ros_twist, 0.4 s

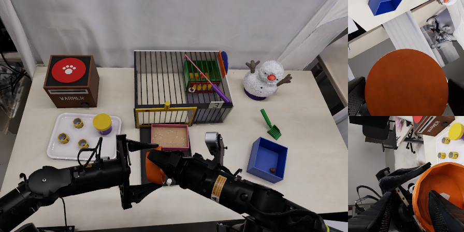R 156 -21 395, 50 78 -37, -3 -41 -91, 40. L 156 -8 347, 25 -94 -25, 86 9 50, 87. Camera 3 3 867, 48 -11 -87, -3 -99 10

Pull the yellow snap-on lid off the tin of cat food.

right_twist: {linear: {x: 0.001, y: 0.004, z: 0.001}, angular: {x: -0.02, y: -0.01, z: 0.00}}
right_gripper: {position: 0.000}
left_twist: {linear: {x: 0.000, y: 0.000, z: 0.000}, angular: {x: 0.00, y: 0.00, z: 0.00}}
left_gripper: {position: 0.081}
